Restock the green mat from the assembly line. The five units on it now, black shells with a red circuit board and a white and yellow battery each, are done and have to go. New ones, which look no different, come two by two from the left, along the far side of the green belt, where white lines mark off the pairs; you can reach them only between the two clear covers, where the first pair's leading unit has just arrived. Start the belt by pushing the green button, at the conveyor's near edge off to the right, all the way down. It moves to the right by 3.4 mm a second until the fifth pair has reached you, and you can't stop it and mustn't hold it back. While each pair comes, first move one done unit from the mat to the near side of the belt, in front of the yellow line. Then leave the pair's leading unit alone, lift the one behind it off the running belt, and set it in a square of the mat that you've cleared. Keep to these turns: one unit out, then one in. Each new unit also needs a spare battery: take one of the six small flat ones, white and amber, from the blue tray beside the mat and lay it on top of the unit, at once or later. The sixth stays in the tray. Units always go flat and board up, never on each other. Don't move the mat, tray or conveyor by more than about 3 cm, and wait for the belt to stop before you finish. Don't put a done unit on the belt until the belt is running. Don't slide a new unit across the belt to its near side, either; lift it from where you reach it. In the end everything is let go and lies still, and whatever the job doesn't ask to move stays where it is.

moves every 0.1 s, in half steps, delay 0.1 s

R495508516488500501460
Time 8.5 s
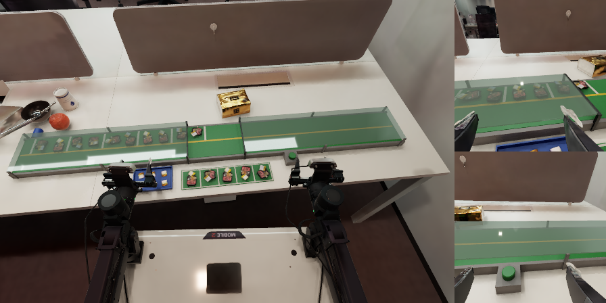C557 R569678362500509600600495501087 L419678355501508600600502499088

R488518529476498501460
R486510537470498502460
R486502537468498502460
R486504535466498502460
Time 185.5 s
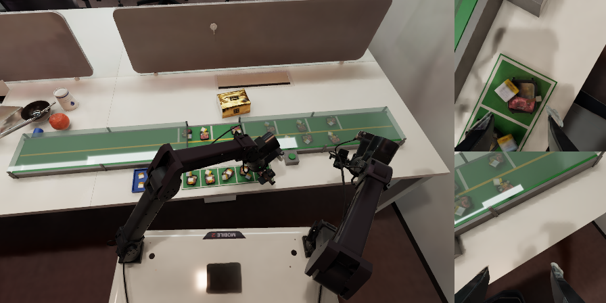C557 R602674356525577559592500460057 L529704362530593520555500416055

hold
hold
hold
hold
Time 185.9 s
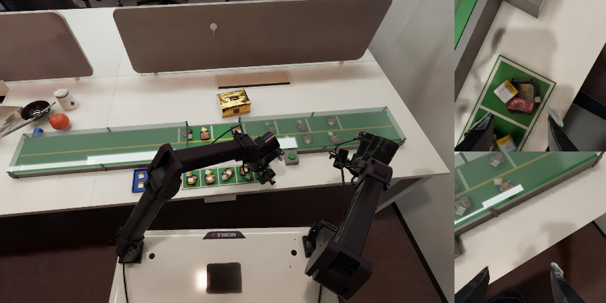C557 R602674356525577559592500460057 L530704362530593520555500416055

hold
L502512502
L504522504500498500500
L506526504
L506520504
L504510504500496500500
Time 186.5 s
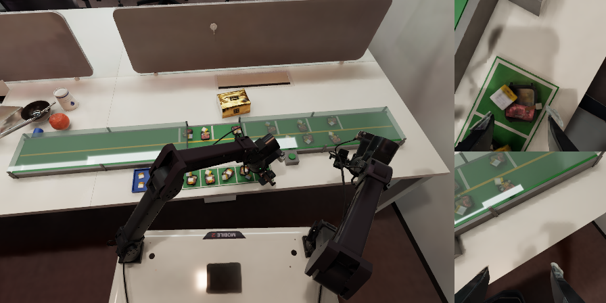C557 R602674356525577559592500460057 L530708362530593519555500416055

L502510502
L502512502
L500514502
L498518502
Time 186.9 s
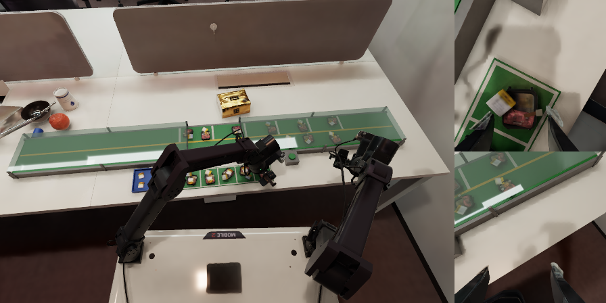C557 R602674356525577559592500460057 L531710363530593520555499417055

L500510502
L500504502
hold
hold
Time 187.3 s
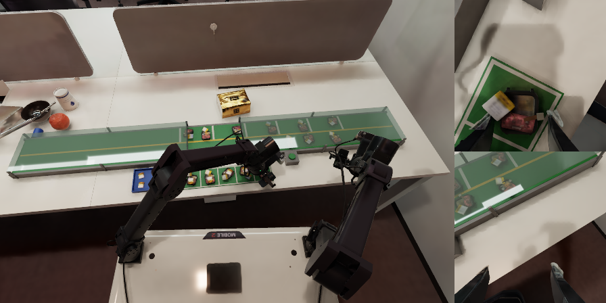C557 R602674356525577559592500460057 L531712363530593519556499417055

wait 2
L500500502502500500467
L500500500502500500467
L500500500500500500480
L500500500500500500485
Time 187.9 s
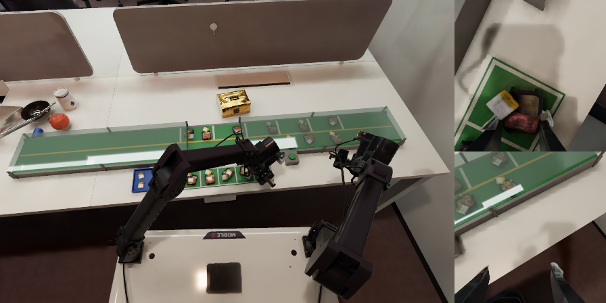C557 R602674356525577559592500460057 L531712363530593520556500417038

L500500500500500500485
L500500500500500500485
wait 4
L500478500
L500456500
L496432502
L492420502
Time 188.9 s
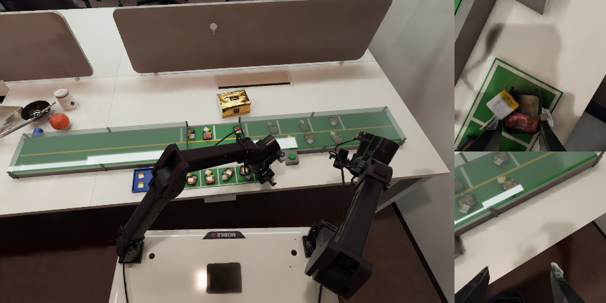C557 R602674356525577559592500460057 L531708363529594520556500417038

L477424513
L463436524
L448460535
L440474543
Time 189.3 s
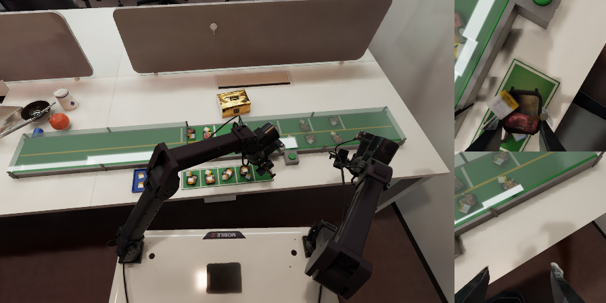C557 R602674356525577559592500460057 L527696366530593520556500417038

L440488543
L440494543
L444494541
L446492543
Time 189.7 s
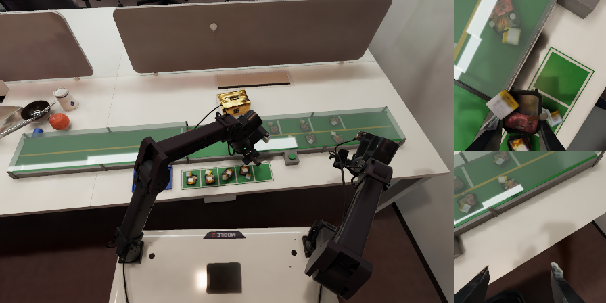C557 R602674356525577559592500460057 L513695376528594520557500418038

L446492543
L446494543
L469494526
L475504521502504498490
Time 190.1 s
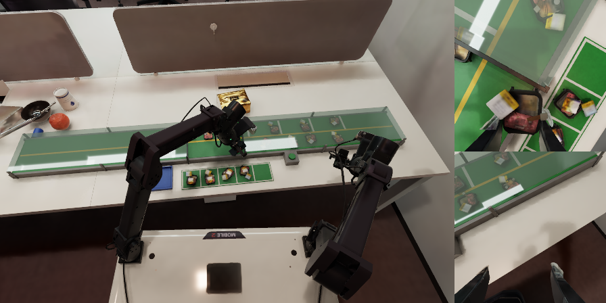C557 R602674356525577559592500460057 L503695384529594520558500418038

L479512519
L475514521
L481516519
L494518508
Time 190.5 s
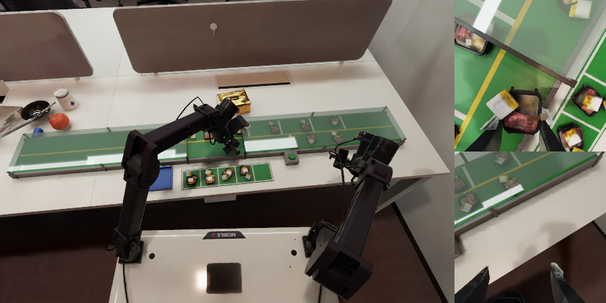C557 R602674356525577559592500460057 L498698387528594520557500418038

L504516502
L504514502
L502512504
L502514502
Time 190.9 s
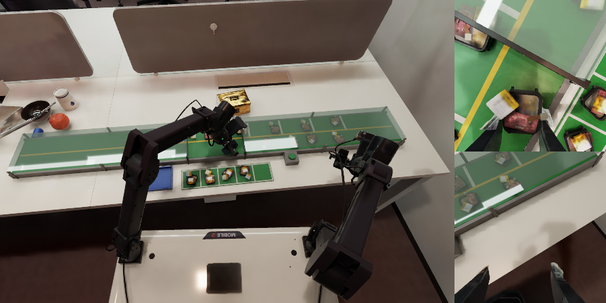C557 R602674356525577559592500460057 L498701388529593521557501418038

L502514500
L502516498
L502514500
L504508500
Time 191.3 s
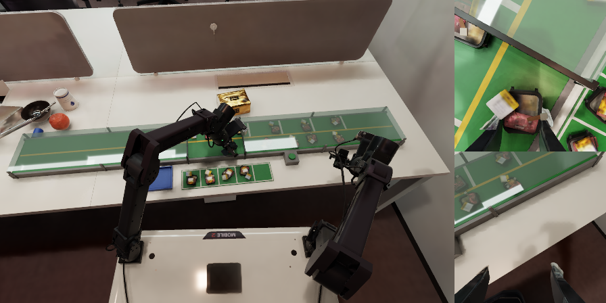C557 R602674356525577559592500460057 L498704388529593521557501418038

L502504500
hold
hold
L506500500500502498518
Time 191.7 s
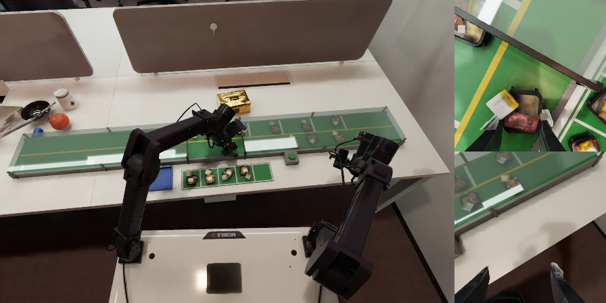C557 R602674356525577559592500460057 L498705388529593521557501418038

L508500500498502498518
L508500500498500500514
L506500498
L502500496
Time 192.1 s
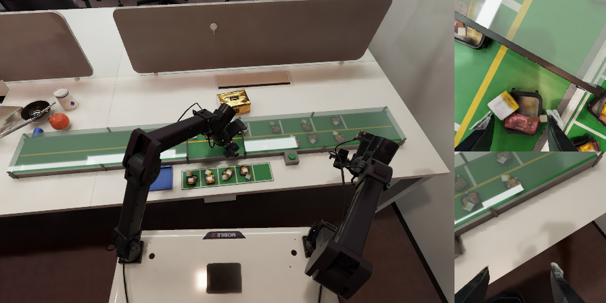C557 R602674356525577559592500460057 L498705389530593521556500417055

hold
hold
hold
hold
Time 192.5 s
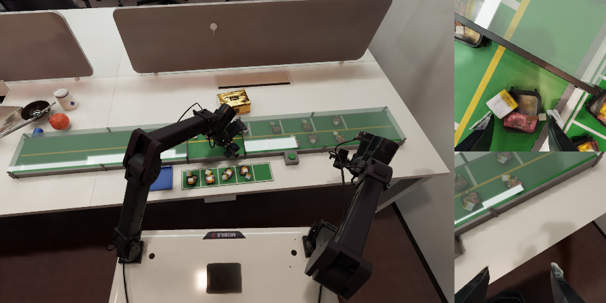C557 R602674356525577559592500460057 L498705388530593520556500417055

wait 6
L496480502500498500500
L490460505500494500500
L477460511500478500500
L463468516500464500500
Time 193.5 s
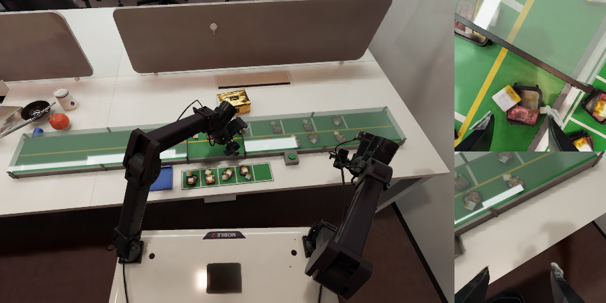C557 R602674356525577559592500460057 L498701388529594520558499419055

L459478520500456502500
L459486520500452502500
L461492518498452502500
L465492516500454500500
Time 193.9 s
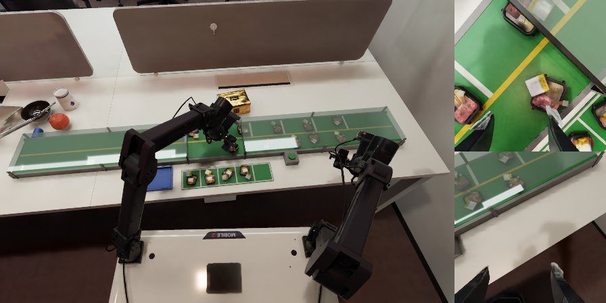C557 R602674356525577559592500460057 L491699392521594527579500439055

L463492516500454500500
L463492518500452500500
L463494516498452502500
L465494516498452502500
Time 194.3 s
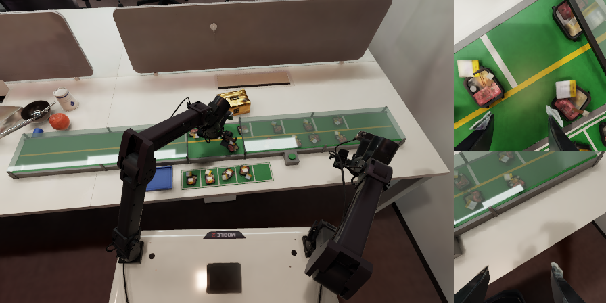C557 R602674356525577559592500460057 L486698395513594530593499464055

L465498516498454502500
L461504514498454502500
L461502516498452502500
L461500518498452502500
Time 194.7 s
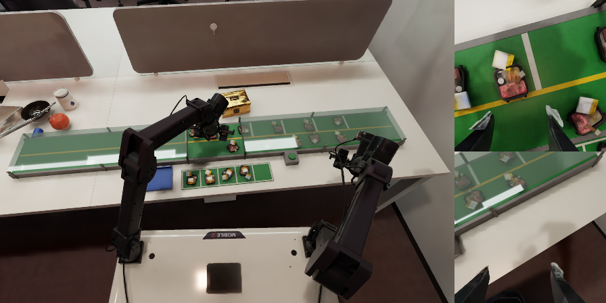C557 R602674356525577559592500460057 L481697397505595531599499488055

L461500516498452502500
L459502516498456502500
L469502510500470502500
L474500509500476502500
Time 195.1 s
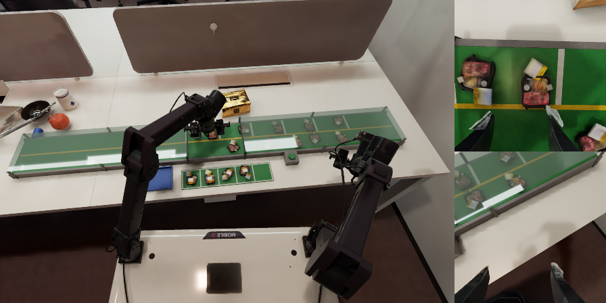C557 R602674356525577559592500460057 L475698400497596529599498517055

L476500509500478502500
L474500509500478504500
L474500509500480504500
L476500509500482504500
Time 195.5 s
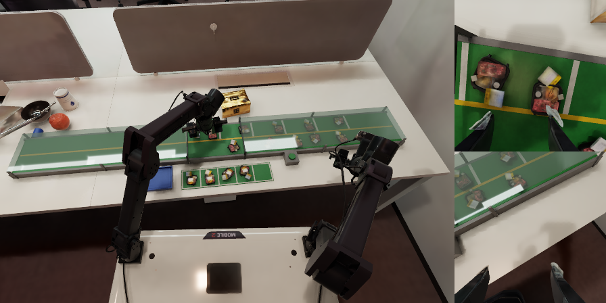C557 R602674356525577559592500460057 L473698401494596528596498527055

L476500509500484504500
L476500507500486504500
L482500505500492504500
L486500503502496504500
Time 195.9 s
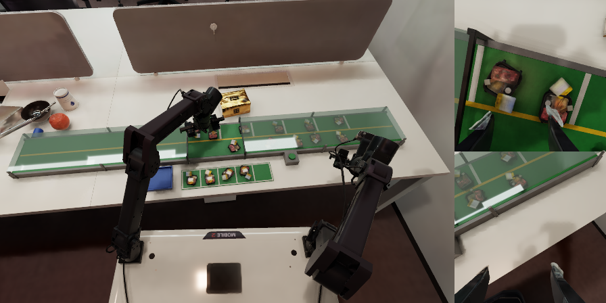C557 R602674356525577559592500460057 L470698402491596527593498536055

L490500501
L492500502
L492498504
L492498504
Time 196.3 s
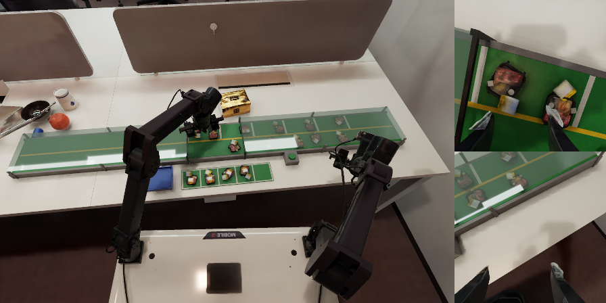C557 R602674356525577559592500460057 L470698402491596527593499536055

L494498502
L496498502
L498498502
L498498500
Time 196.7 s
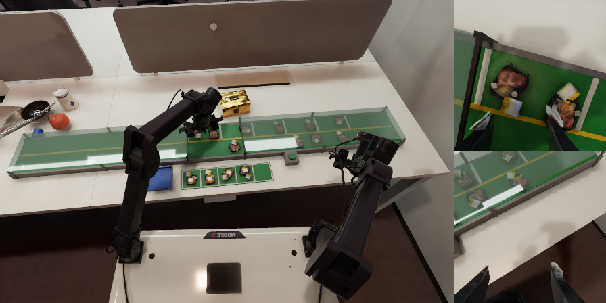C557 R602674356525577559592500460057 L469698402489596527593500536055

hold
hold
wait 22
L500500506500510500500
L499498510500520502500
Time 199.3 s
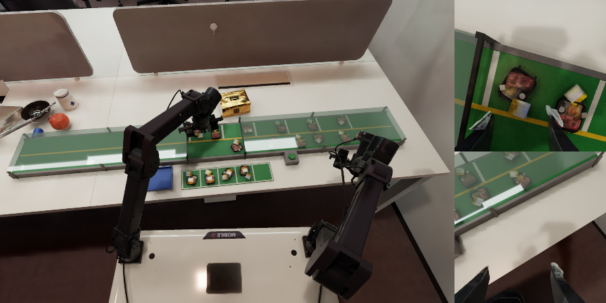C557 R602674356525577559592500460057 L469698402489595528593500536055

L503498512498532502500
L505500512498538502500
L507500512500542502500
L507500512500542502500
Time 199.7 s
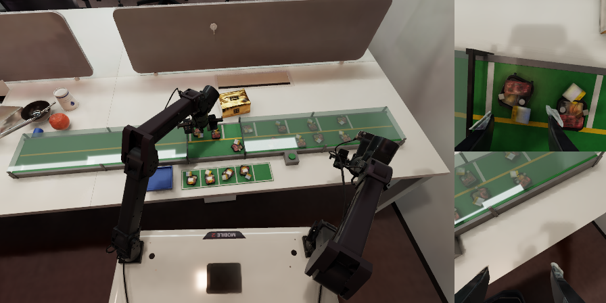C557 R602674356525577559592500460057 L468698405493595529598502519055

L507500510498544502500
L507498510500544502500
L507498512500540502500
L507498512500536500500
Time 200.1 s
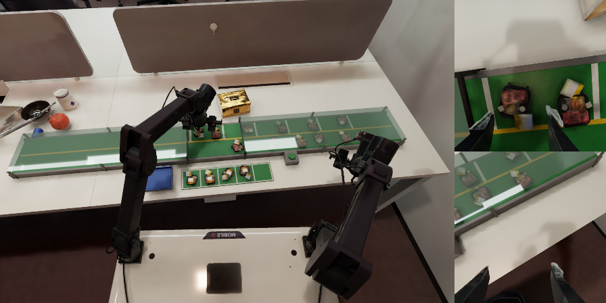C557 R602674356525577559592500460057 L468698407498595530600504494055

L507500510500528500500
L508504508500524500500
L508504504500514500500
L508504502498508498500
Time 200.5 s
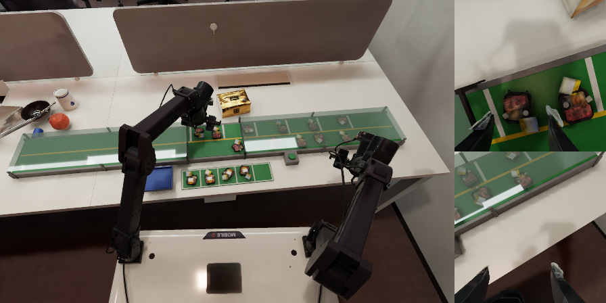C557 R602674356525577559592500460057 L468697408502595531597505478055

L508504502
L506506500
L504508498
L506510498
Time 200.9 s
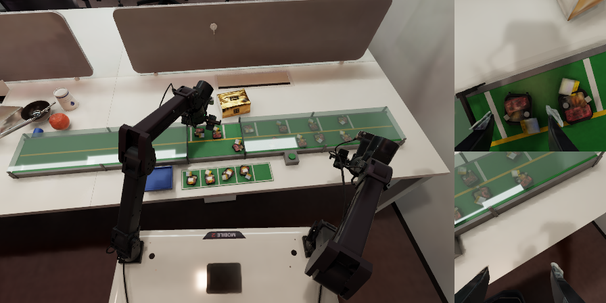C557 R602674356525577559592500460057 L469696409502595531597505477055

L504506498
L502502498
hold
hold
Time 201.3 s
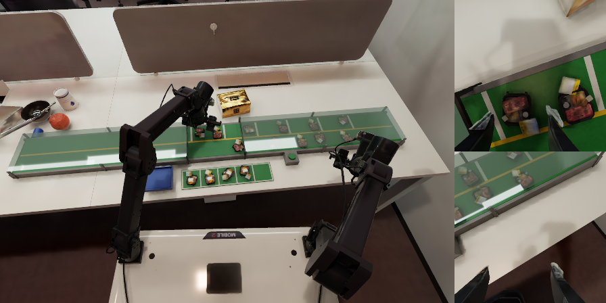C557 R602674356525577559592500460057 L469698409503596529597504476055

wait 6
L502512504
L502520506
L502526508
L500528506500502500500
L500520504
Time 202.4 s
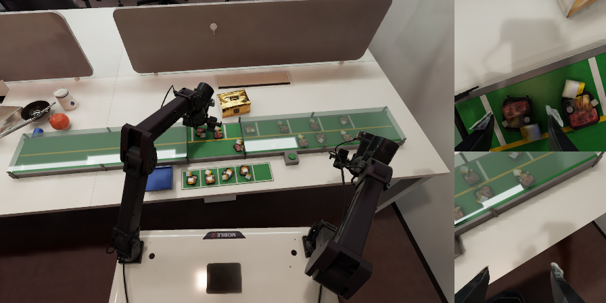C557 R602674356525577559592500460057 L470700409503595530597504476055

L500516504
L500518502
L500522502
L500522500
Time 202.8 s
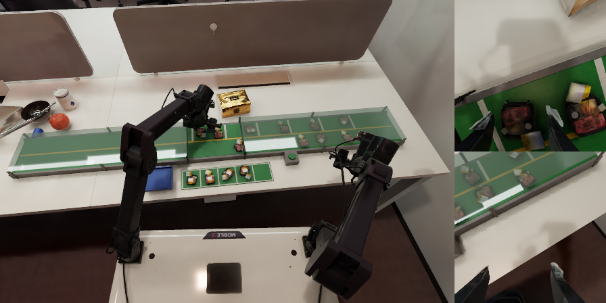C557 R602674356525577559592500460057 L469703410504595530597504475055

L500516502
L500510500
L498508500
L498506500
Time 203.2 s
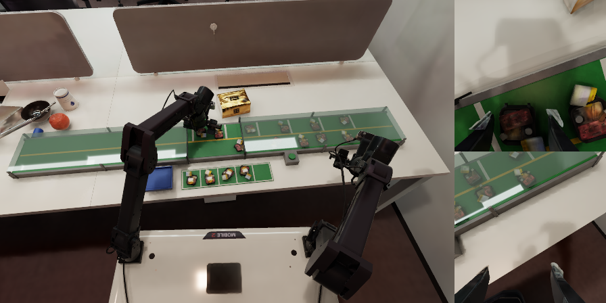C557 R602674356525577559592500460057 L470704410504595530597504475055

L500506500
L500504500
hold
L498504500
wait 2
L502502500500500500467
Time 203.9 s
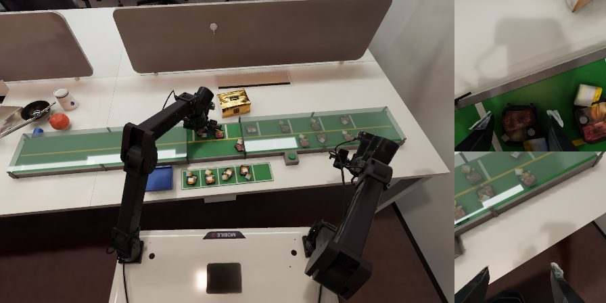C557 R602674356525577559592500460057 L469705410504595530597504475055

L502502500500500500467
L502500500500500502479
L504500500500500502487
L502500500500500502487
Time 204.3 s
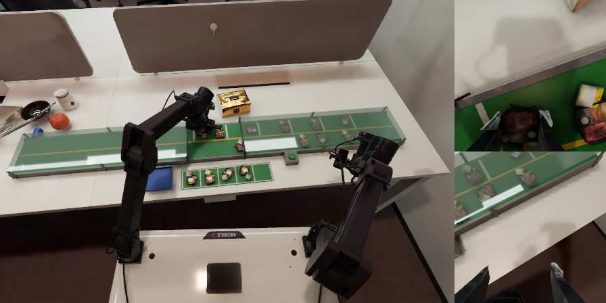C557 R602674356525577559592500460057 L470705410504595530597504475037

L502500500500500500487
hold
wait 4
L502478496
L506456494
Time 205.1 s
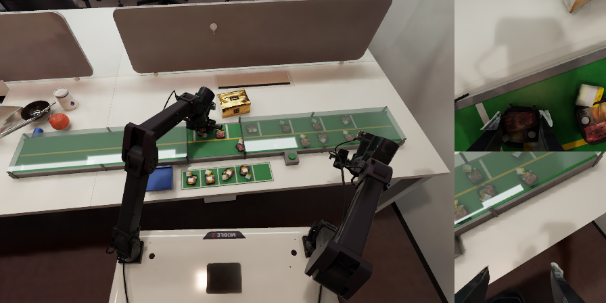C557 R602674356525577559592500460057 L470705410504595530597504475037

L527450481500504500490
L548456468500508500490
L560472455500512500490
L564476457502512498490
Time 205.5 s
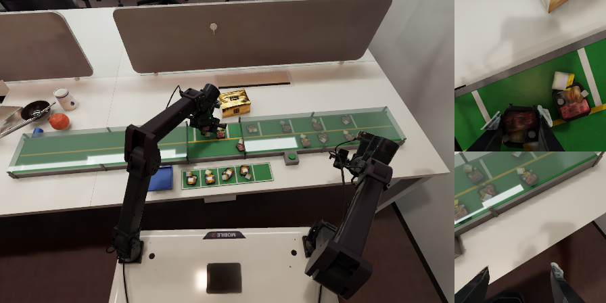C557 R602674356525577559592500460057 L476699406504596528596504471037

L562482459502512498490
L560486459502512500490
L560486459502512500490
L562484459502514498490
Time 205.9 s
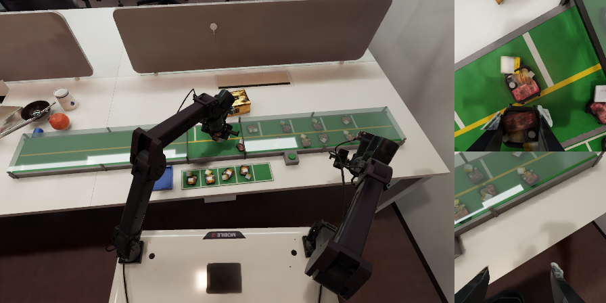C557 R602674356525577559592500460057 L488697398507596528593504463037

L564484461502514498490
L564488461502514498490
L562492459502514500490
L562494457500514500490
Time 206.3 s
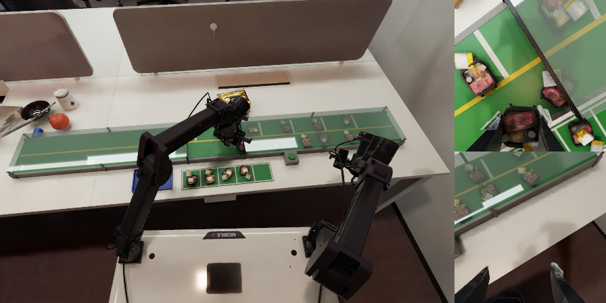C557 R602674356525577559592500460057 L502695389511596528588504452037

L562492459500514500490
L562492459502514500490
L560494459502516500490
L562492459500516500490
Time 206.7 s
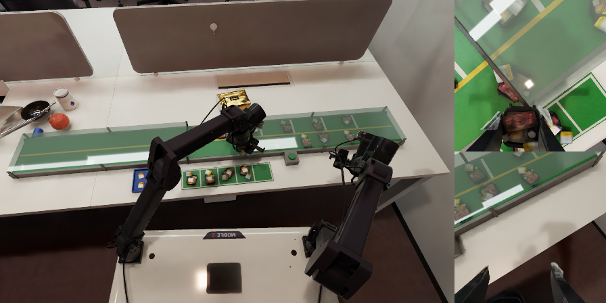C557 R602674356525577559592500460057 L513694382513595527583504445036

L562492459500514500490
L560496455500514500490
L556510457500514502490
L554524463500512502490
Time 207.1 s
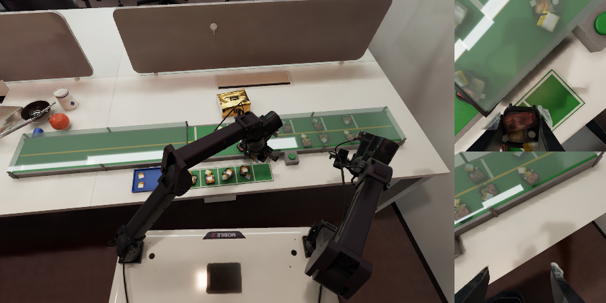C557 R602674356525577559592500460057 L527694373517595525576504436036

L535542476500510502490
L521546487502508500490
L514538499502506496490
L514520505504504494490
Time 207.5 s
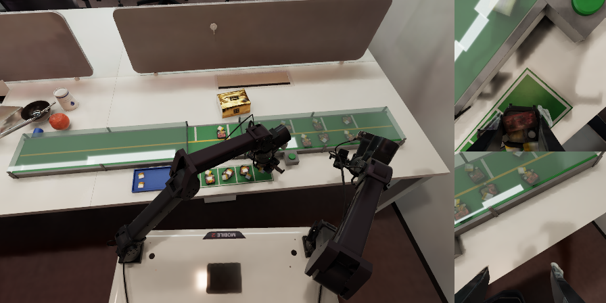C557 R602674356525577559592500460057 L531706369514596522573505432036

L512506505504504492490
L510506503504504494490
L508504502
L508500502
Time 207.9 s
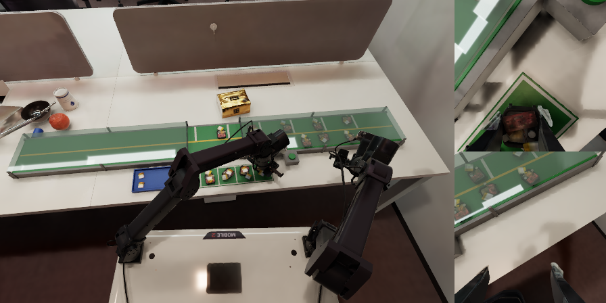C557 R602674356525577559592500460057 L532709370516596523572505431036

L506498502
L504500502
L504502502
L506498502
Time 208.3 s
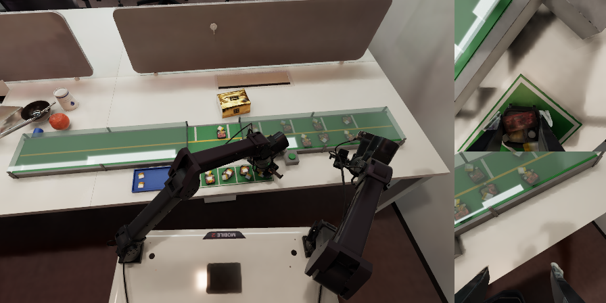C557 R602674356525577559592500460057 L532712369516596523572505431036

L506498502
L506496502
L506496502
L504496502
L504496502
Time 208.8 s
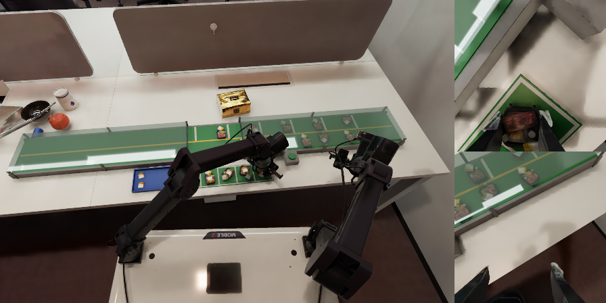C557 R602674356525577559592500460057 L532712370517596524572505431036

L504496502
L504498502
hold
hold
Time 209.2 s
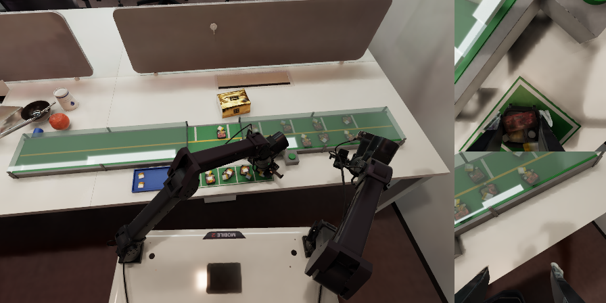C557 R602674356525577559592500460057 L533712370518595524572504430036

L498498500498500500517
L498498500498500500517
L498498500500500502512
hold
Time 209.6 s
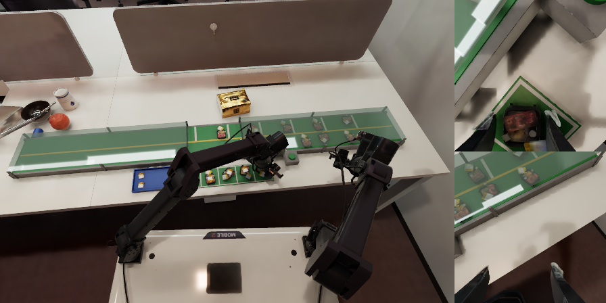C557 R602674356525577559592500460057 L533711370518595524572504430051

hold
hold
hold
hold
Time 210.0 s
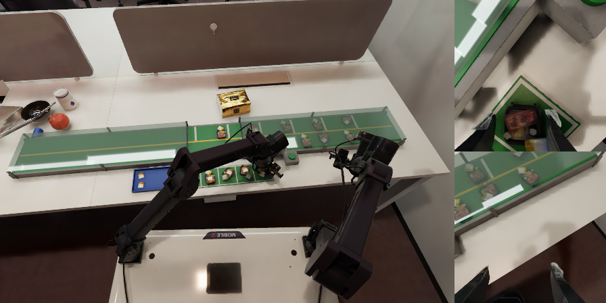C557 R602674356525577559592500460057 L533711370518595524572504430052

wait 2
L494480500
L486460497500498500500
L462458492500494498500
L440458491500490496500
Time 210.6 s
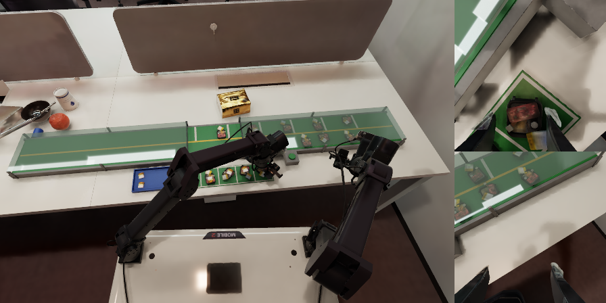C557 R602674356525577559592500460057 L529708368516596523572505430052

L430474494500488496500
L430490494500486496500
L430496494502486496500
L432494492502486494500
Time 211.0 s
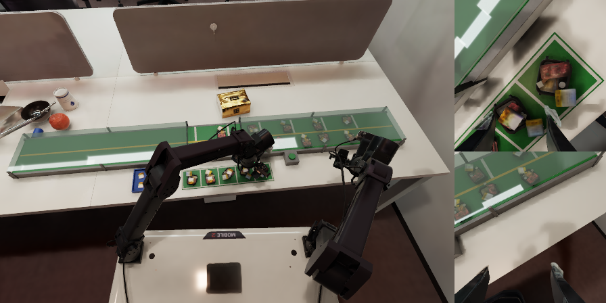C557 R602674356525577559592500460057 L515706366514596524576505436052

L432492494502484494500
L430494494502482496500
L430496492502482496500
L428496492502482496500
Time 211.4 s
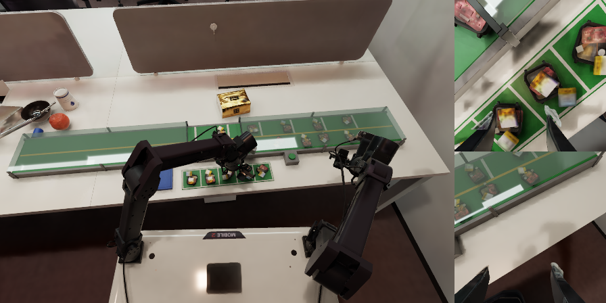C557 R602674356525577559592500460057 L501705363513596525582504443052

L428498492500482496500
L428498492500482496500
L428498492500480496500
L428498490502480496500
